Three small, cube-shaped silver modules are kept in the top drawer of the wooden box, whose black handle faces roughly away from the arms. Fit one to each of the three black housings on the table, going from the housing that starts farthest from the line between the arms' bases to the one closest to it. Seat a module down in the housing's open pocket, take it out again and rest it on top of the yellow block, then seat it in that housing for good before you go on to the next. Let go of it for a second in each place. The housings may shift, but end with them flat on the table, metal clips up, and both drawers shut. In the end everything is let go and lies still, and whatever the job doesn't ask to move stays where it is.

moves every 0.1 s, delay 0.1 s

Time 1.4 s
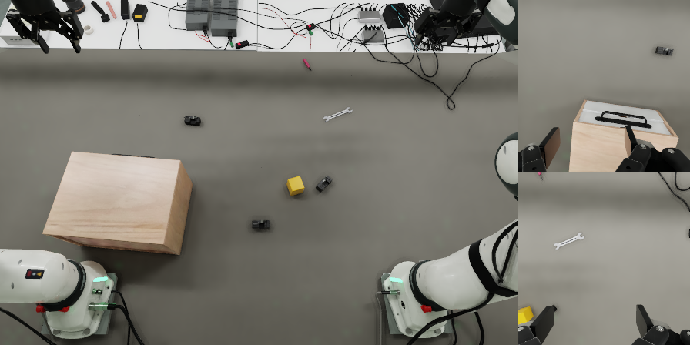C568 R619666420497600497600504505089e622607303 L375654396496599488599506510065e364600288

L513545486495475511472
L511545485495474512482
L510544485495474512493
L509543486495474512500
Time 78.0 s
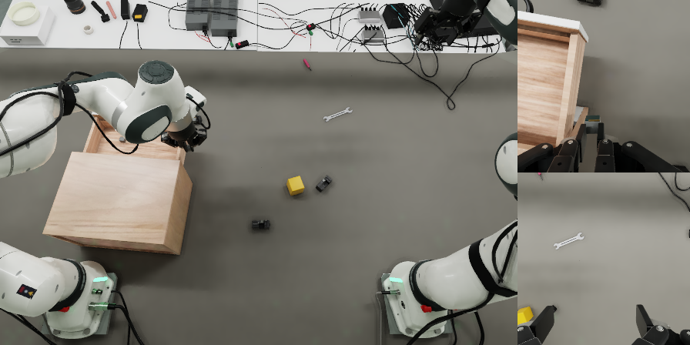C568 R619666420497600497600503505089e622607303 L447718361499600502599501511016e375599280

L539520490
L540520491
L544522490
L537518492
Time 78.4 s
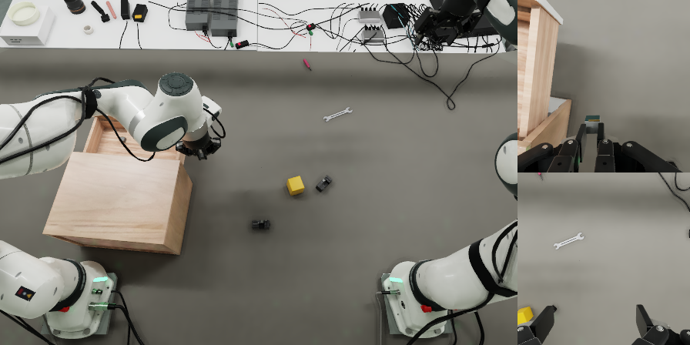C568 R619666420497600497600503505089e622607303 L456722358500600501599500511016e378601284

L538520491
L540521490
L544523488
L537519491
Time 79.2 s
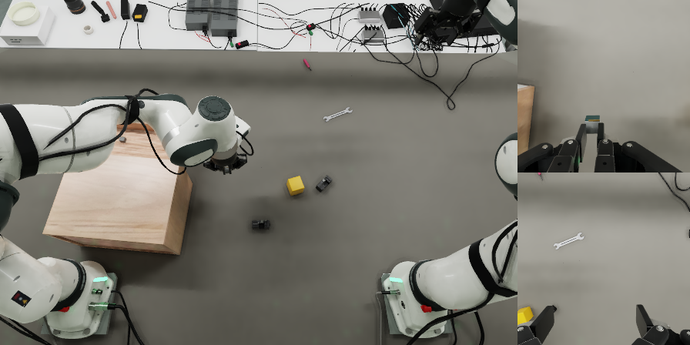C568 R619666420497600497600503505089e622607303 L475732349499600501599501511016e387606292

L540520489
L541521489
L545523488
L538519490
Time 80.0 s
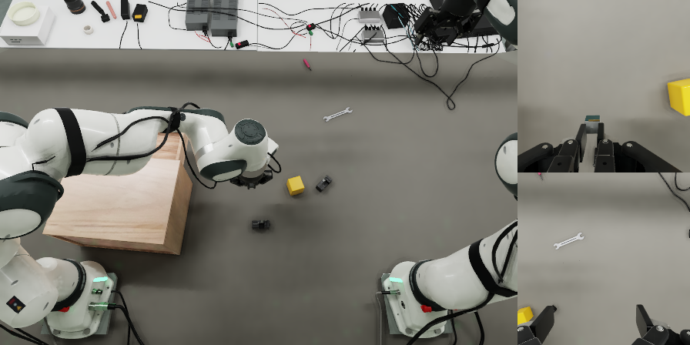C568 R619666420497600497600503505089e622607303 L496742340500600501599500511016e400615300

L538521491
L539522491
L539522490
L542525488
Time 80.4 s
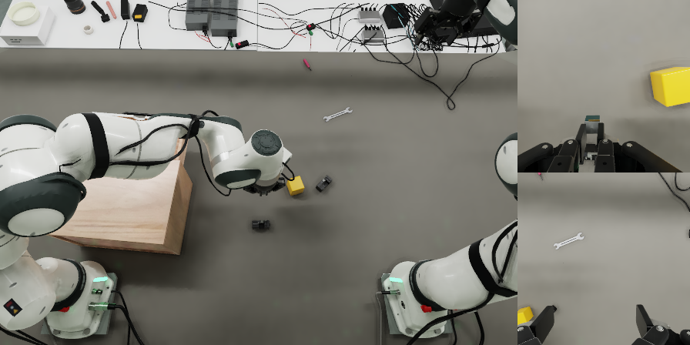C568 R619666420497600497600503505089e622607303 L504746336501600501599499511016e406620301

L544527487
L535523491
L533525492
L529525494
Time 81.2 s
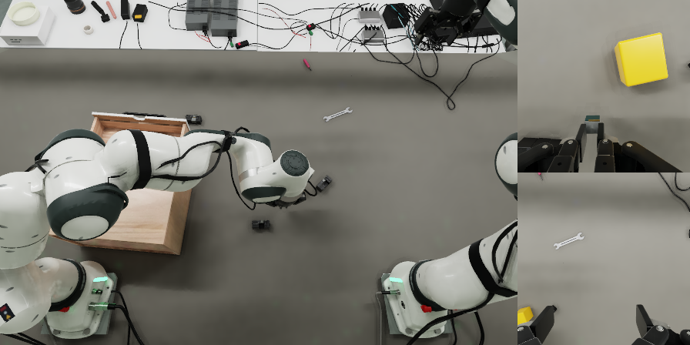C568 R619666420497600497600503505089e622607303 L521758329501600501599499511016e418634303

L508518501
L506517502
L505514502
L505513502
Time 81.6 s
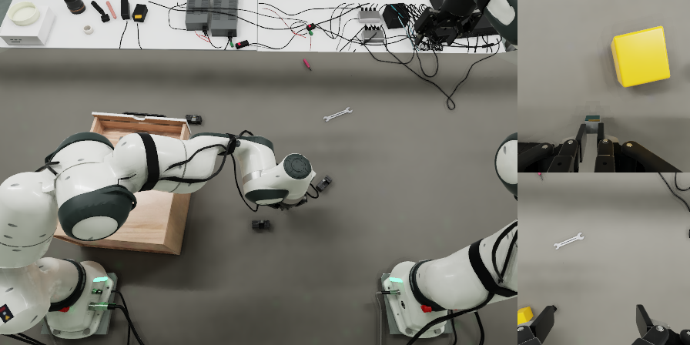C568 R619666420497600497600503505089e622607303 L522761329500600500599500511016e420637303

L505512502
L505511501
L506511501
L506511501
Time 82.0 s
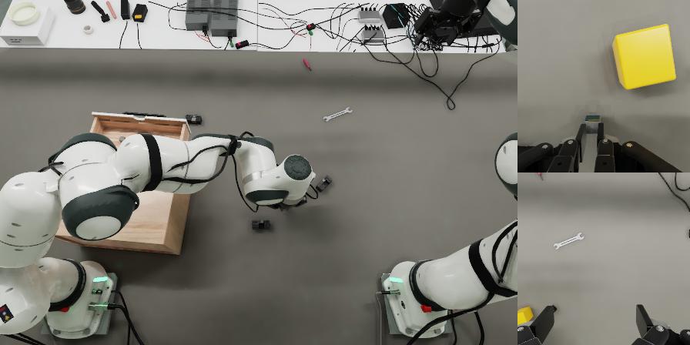C568 R619666420497600497600503505089e622607303 L522763329499600500599501511016e421638303

L506511502
L506511502
L506510502
L506509502
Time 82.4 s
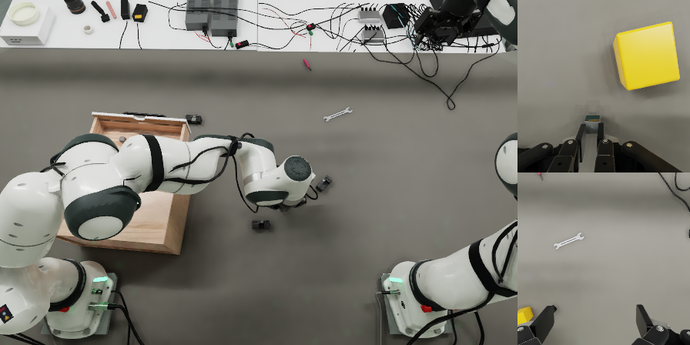C568 R619666420497600497600503505089e622607303 L522765329499600500599501511016e421639303

L507507502
L507506501
L506506501
L504504500
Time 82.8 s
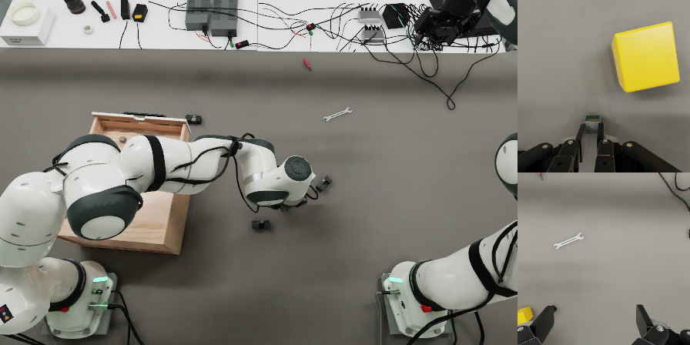C568 R619666420497600497600503505089e622607303 L523766329500600500599500511016e422640304

L502503500
hold
hold
hold
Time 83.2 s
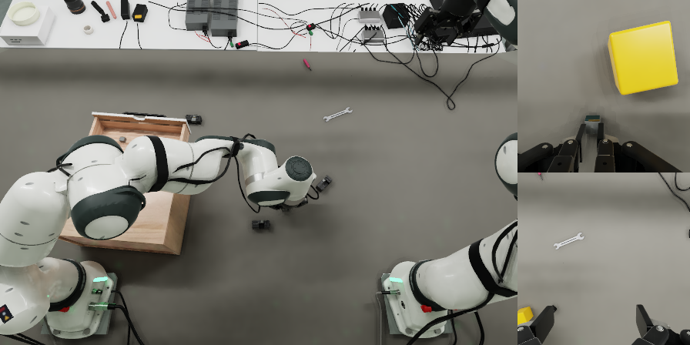C568 R619666420497600497600503505089e622607303 L523767329500600500599500511016e422641304

hold
Re500500500
Re500500500
Re500500500
Re500500500
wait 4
R493506493500500500460 L499499499500500500514
R486512487500500500460 L499499500500500500514
R478519478500500500460 L499499500500500500514
R472524471501500500460 L499499500500500500508
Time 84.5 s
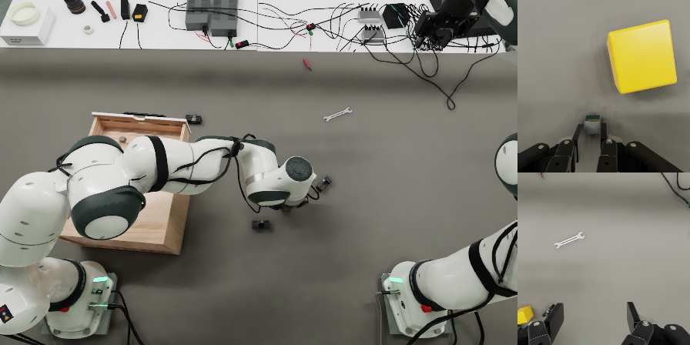C568 R617667419497600496600504506063e621607302 L524767329500600500599500511027e422641304

R470525465501500499476
R471525461502501499483
R473524460
R474524460
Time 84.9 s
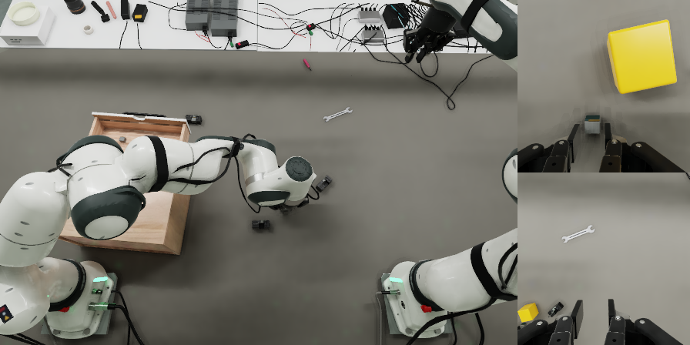C568 R607675412496600496600504507031e621604296 L524767329500600500599500511030e422641304

R475525460 L498496500
R476526461502500498500 L498493500
R476526462502500498500 L497488499
R476526462502500498500 L495484499
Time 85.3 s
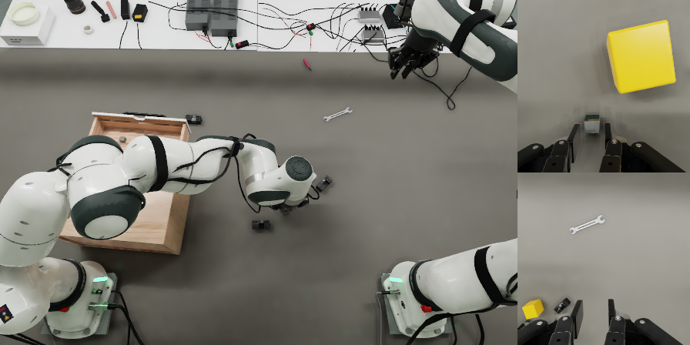C568 R599681404496600496600505507031e621602289 L524766329500600500599500511030e422641304

R476525463503501498500 L494479498
R476525463503501498500 L493476498
R476525463503501498500 L488470499
R476525463503501498500 L484466500
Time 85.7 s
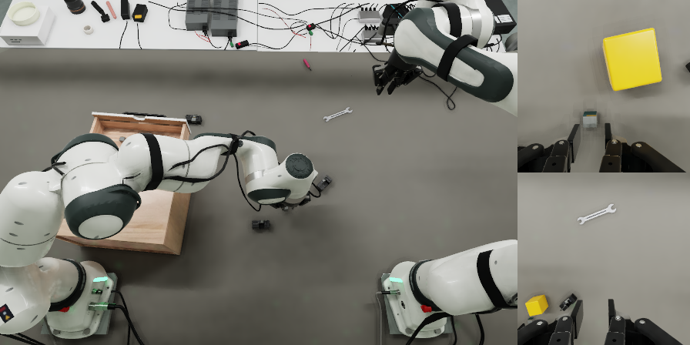C568 R589689395496600496600504508031e622600283 L525760330502600501599498511030e420637304

R478523465503501498500 L473464503
R480522466503501498500 L464464505499501502500
R486517472503501498500 L463471503
R488515475503501498500 L458473504498502502500
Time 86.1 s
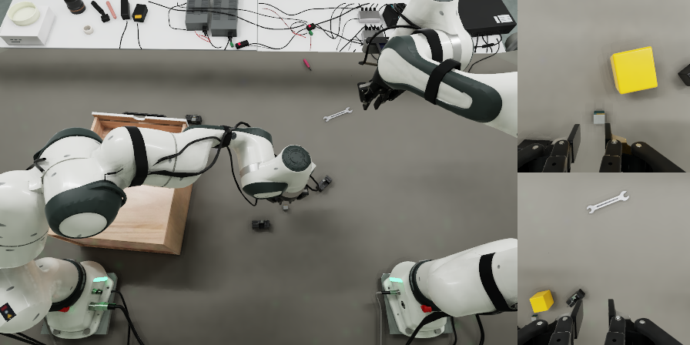C568 R581695387497600496600504508031e622600279 L520752333501600502599498512030e416632303

R489514477503501498500 L456474503497503501500
R488514477503501499500 L453474504496504501500
R492511481 L463479500496503500500
R491511481 L463478501496503500500
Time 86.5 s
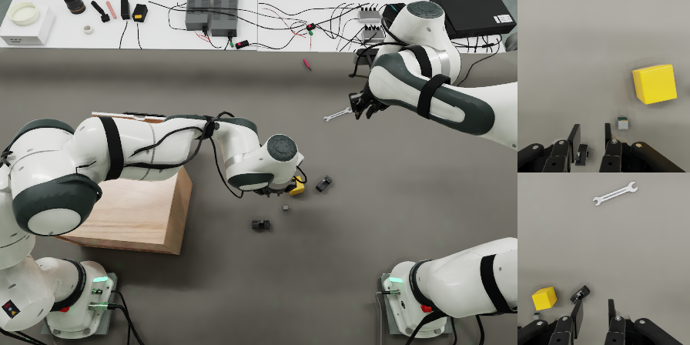C568 R576699382497600496600503509031e622599277 L510745337500600503599500511030e409623302

R490511480 L462477500496503499500
R488513478 L459476502496503499500
R490511480 L466479501497503499500
R489511479502501499500 L464477502497503498500
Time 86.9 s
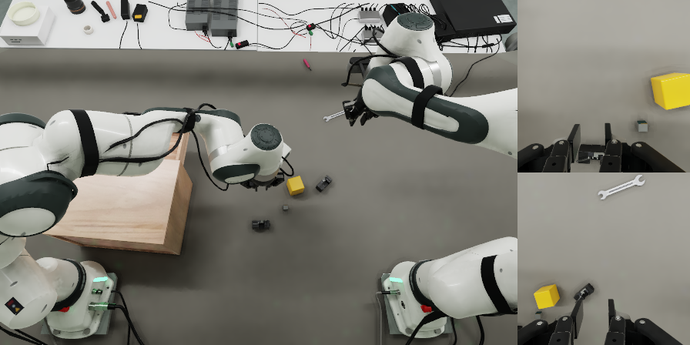C568 R573703378497600497600503509031e621599276 L500739340499600503600501509030e402617300

R489512479 L463476502497503498500
R487513478 L460474503496503498500
R489511480 L466478502497503498500
R489511479 L465477503497502498500
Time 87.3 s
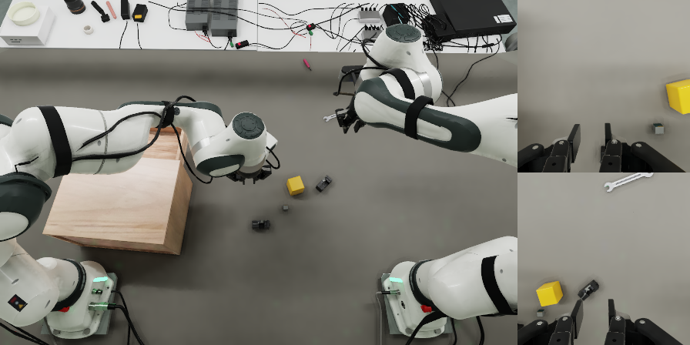C568 R568706374498600496600502509031e621599275 L490734343498600503600501508030e395611297

R488511479 L464476502497503498500
R487512477503501500500 L461474503497503498500
R490510480 L467477501497503498500
R489511479 L465476501497502498500
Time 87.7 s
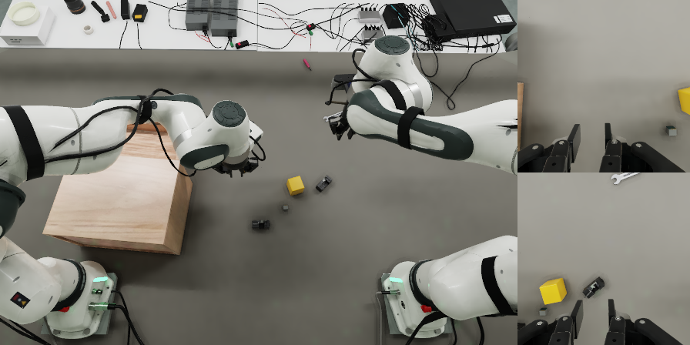C568 R564710370499600497600502510031e620599275 L480728347499600503600501506030e388606292

R489511479 L463474501497502498500
R487512477 L459472503496503499500
R489510480 L466476502497503499500
R489511479 L464476503497503498500
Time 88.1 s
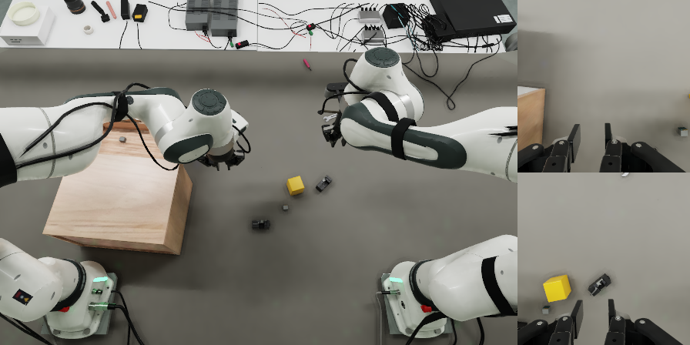C568 R560713366499600497599501510031e620599274 L470722350498600503600502505030e383603286

R488512479 L463477503497502498500
R486513478502501500500 L459476504496503498500
R488511480 L466479503496502498500
R487512480 L465481504497502497500
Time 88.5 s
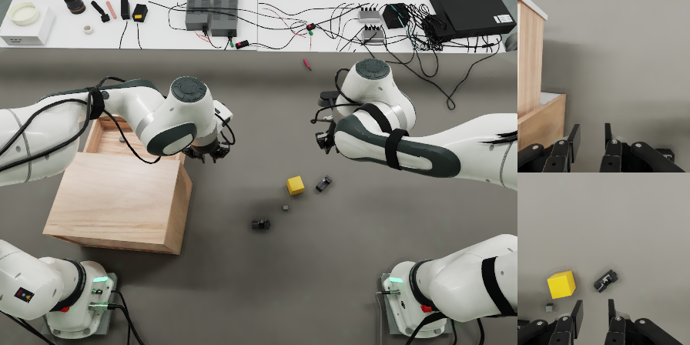C568 R556717362499600498599501511031e619599274 L459717354497600503600503504030e378600281

R487514481 L464483504497503497500
R485516480 L459484505497503496500
R488514483 L466486502497503496500
R487516482 L464487503497502496500
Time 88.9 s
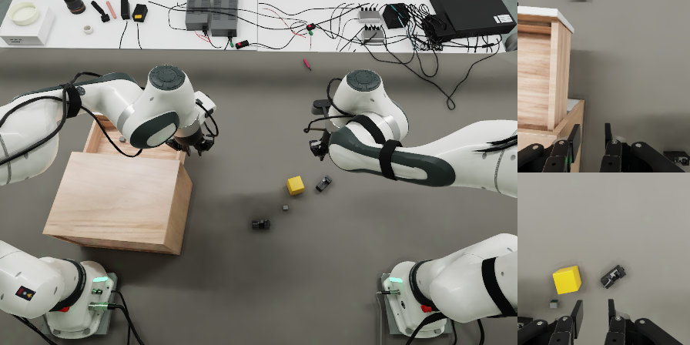C568 R551719357500600499599501511031e618599273 L448714358497600503600503502030e374599276

R486517482 L463489503497503496500
R483519481 L459490505496503496500
R486517483 L468491503496503496500
R485517483 L467492504497502496500
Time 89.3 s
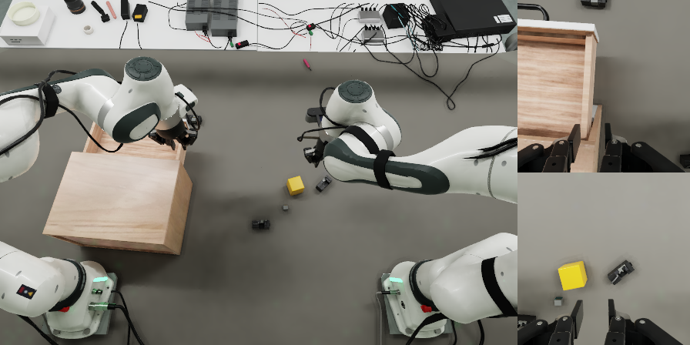C568 R547723353500600499599500511031e617599274 L436712362497600503600503501030e371598272

R485518482 L466493504497503496500
R483519481501501500500 L462493506497503496500
R486517483 L468493504497503496500
R485517482 L466493505498503495500
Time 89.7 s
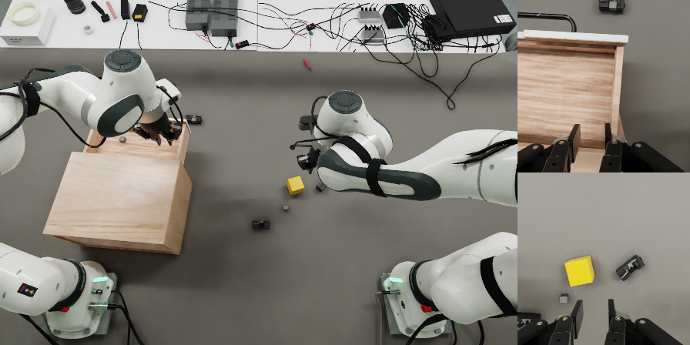C568 R543726349500600499599500511031e615600275 L425712366496600502600504500030e369597271

R486517483 L465493505498503495500
R485518482 L461494507498503495500
R488516485 L469494505498503495500
R488517484 L468494506498503496500
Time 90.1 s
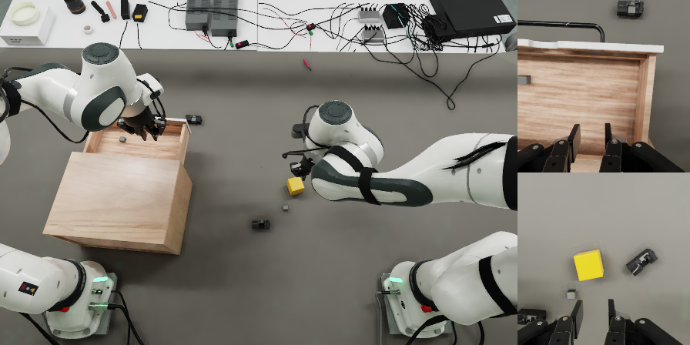C568 R538730344500600499599501512031e613600276 L413712370496600501600504499030e367597270

R487518484 L467494507499503496500
R485520482 L462494509499503496500
R488517485 L468494507499503496500
R488519485 L466495508499504496500
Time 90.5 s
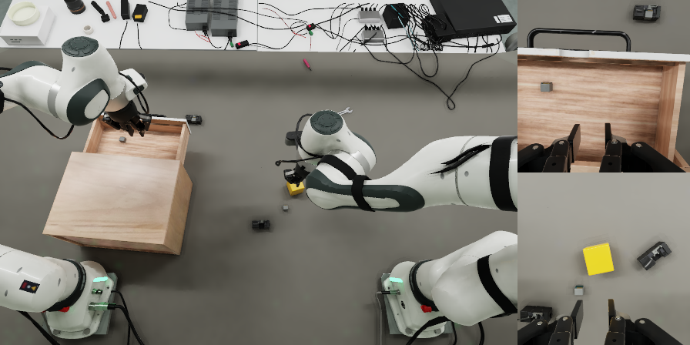C568 R533734339499600498599501511031e610601278 L401712374497600500600503498030e365597269

R488521485 L464496509500504497500
R487522484 L461498510500504497500
R485528482 L459506512500504497500
R484532481 L459513513500504498500
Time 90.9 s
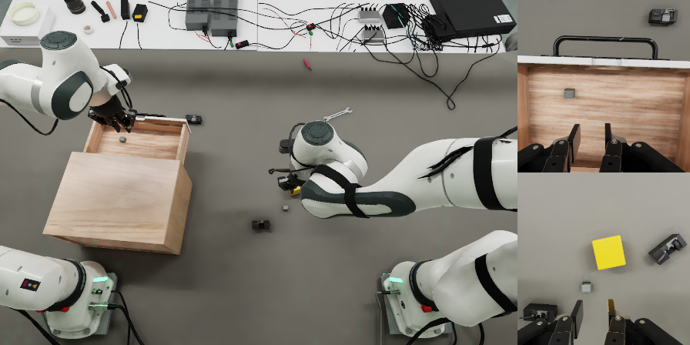C568 R529738336499600499599501511031e608602280 L391712376498600500600502497030e364597270

R487529484 L468515511501504498500
R489531486 L478523510500504498500
R492530490 L487526509500504499500
R493528492 L491527508500504499500
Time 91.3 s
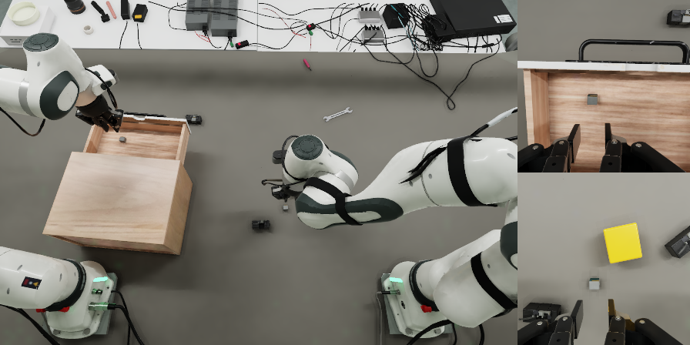C568 R525746331500600499599500511031e603604285 L381717378499600500600501496030e363597272

R495521494 L495520508500504499500
R496519496 L496517507500503499500
R497516498 L496514506501503499500
R498515499 L496513506501503499500
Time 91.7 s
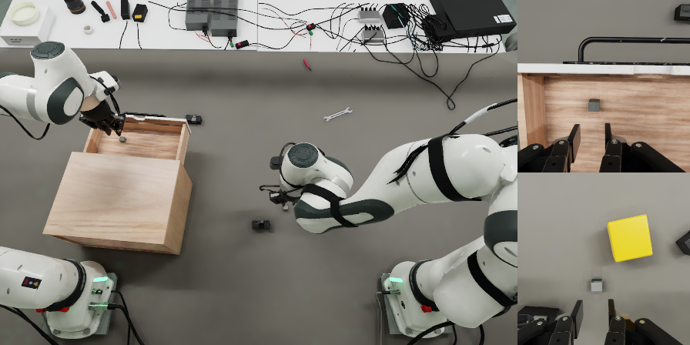C568 R524752330500600499599500511031e600606288 L381723379499600499600501495030e363598276

R498514499 L496512505501503498500
R498513499 L496510505501503498500
R498512500 L497509505
R499512500 L497510505
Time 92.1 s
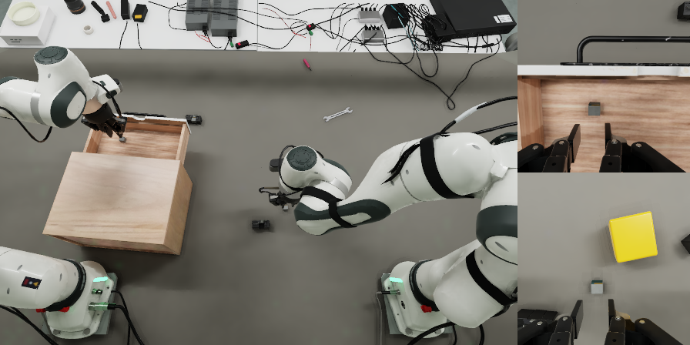C568 R524755329500600498599500511031e598607290 L380726379499600500600501495030e364598278

R499513501 L498510504
R499511501 L498509504
R498509500 L498506504
R498506500 L498503505
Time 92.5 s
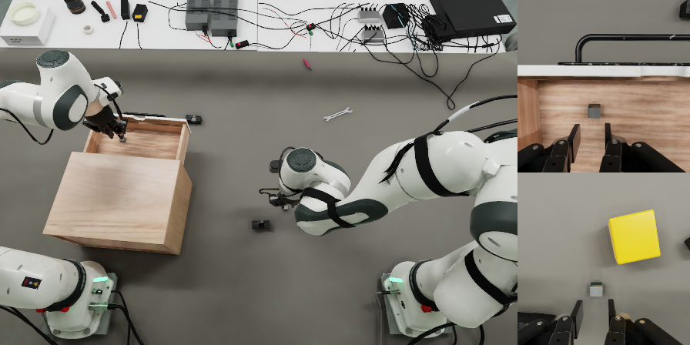C568 R524757330500600498599500511031e597608291 L380728379499600500600501495030e364598279

R498504500 L498501505
R498503501 L498500505
R499503501 L499501504
R499503500 L501501503
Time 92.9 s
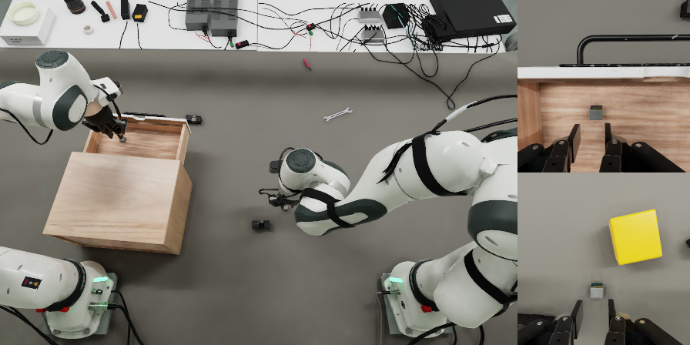C568 R524758330500600499599500511031e596608292 L379729380499600500600501493030e364598280

R500503500 L504501502
L505500501
L506500501
L504499501
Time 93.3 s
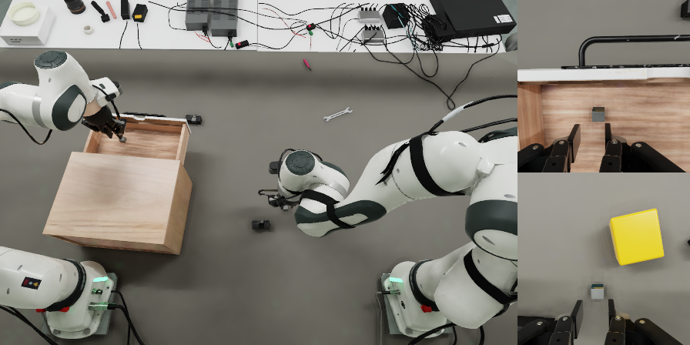C568 R523758330500600500599500510031e596608292 L379729380500600500600501492030e364598280

L502499501
L500499502
hold
hold
